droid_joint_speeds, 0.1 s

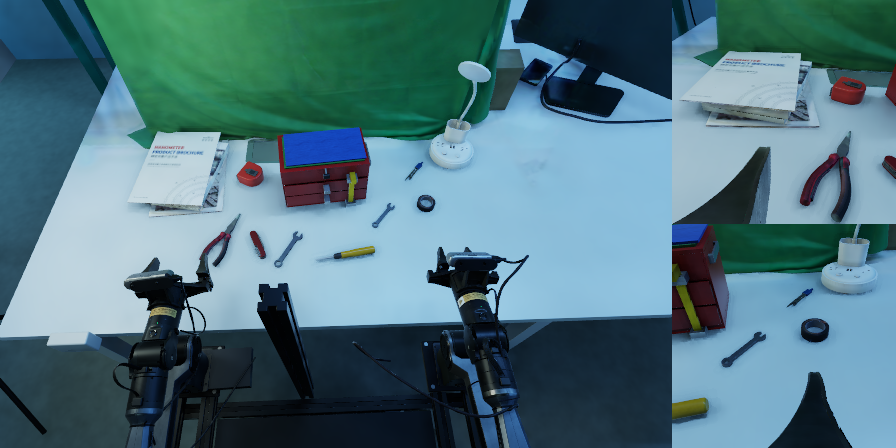R joints 1 11 -3 -3 15 5, 193 -296 170, 95 -1 -32, -2 -100 -4, 53. L joints 0 -1 1 0 14 -1, 182 308 168, 98 6 -21, 7 -100 4, 100. Camera -199 -25 914, 54 -1 -84, -2 -100 0

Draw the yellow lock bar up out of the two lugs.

[0.70, 1.48, -0.80, -0.46, 0.11, 0.63, 0.64, 0.00, 0.00, 0.00, 0.00, 0.00, 0.00, 0.00]
